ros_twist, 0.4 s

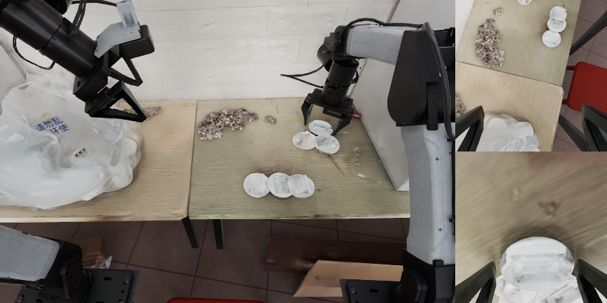R 439 -226 21, -10 6 -99, -43 -90 -1, 80. L 261 183 266, 16 -51 -84, -95 -31 1, 97. Camera -86 5 552, 62 4 -78, 4 -100 -2

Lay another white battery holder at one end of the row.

right_twist: {linear: {x: 0.000, y: 0.000, z: 0.000}, angular: {x: 0.00, y: 0.00, z: 0.00}}
right_gripper: {position: 0.081}
left_twist: {linear: {x: -0.003, y: -0.001, z: 0.002}, angular: {x: 0.00, y: 0.00, z: -0.01}}
left_gripper: {position: 0.098}
